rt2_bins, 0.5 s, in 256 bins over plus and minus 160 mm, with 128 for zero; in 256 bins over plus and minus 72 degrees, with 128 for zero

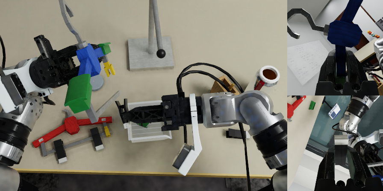R 282 24 182, -2 98 -17, -45 15 88, 17. L 319 71 320, -1 -86 52, -73 -35 -59, 14. Camera 68 -2 670, 46 0 -89, 0 -100 0

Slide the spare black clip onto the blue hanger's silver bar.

0 127 127 133 129 126 129 255 125 128 131 130 122 129 255
